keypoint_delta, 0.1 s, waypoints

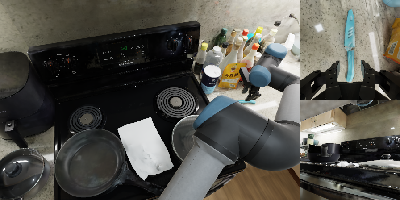R 502 778 609, 0 100 0, -5 0 100, 43. Camera 847, 1 80 59, 100 -1 0

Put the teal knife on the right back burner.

R498543502498500503499500494
